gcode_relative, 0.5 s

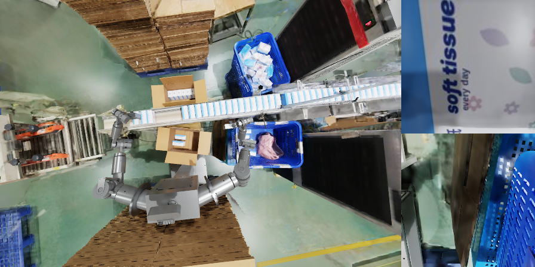R 425 -529 372, 2 2 -100, 0 -100 -2, 77. L 614 430 391, 0 0 -100, -3 -100 0, 57. Camera 336 -214 1592, 4 -1 -100, -10 -99 0

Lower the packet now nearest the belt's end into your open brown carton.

T1 G91 G1 X0.0 Y0.0 Z0.0 A0.0 B0.0 C0.0 S76.7
T2 G91 G1 X-0.8 Y0.3 Z11.6 A0.1 B0.0 C0.0 S46.9
